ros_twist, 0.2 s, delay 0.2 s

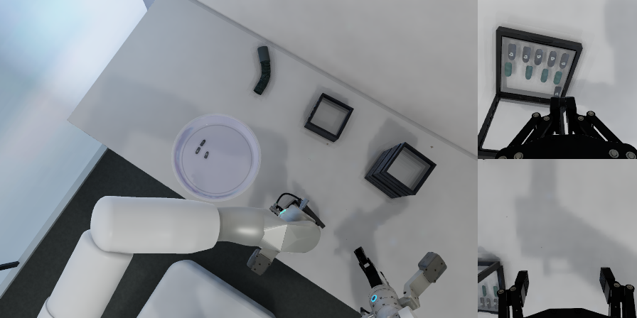R 469 -225 98, 36 12 -93, -30 -92 -24, 72. L 464 -7 61, 11 -1 -99, 5 100 0, 6. Camera 397 95 1158, 11 7 -99, 53 -85 0

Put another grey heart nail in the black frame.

right_twist: {linear: {x: 0.000, y: 0.000, z: 0.000}, angular: {x: 0.00, y: 0.00, z: 0.00}}
right_gripper: {position: 0.072}
left_twist: {linear: {x: 0.027, y: -0.024, z: -0.033}, angular: {x: -0.02, y: -0.03, z: -0.50}}
left_gripper: {position: 0.004}
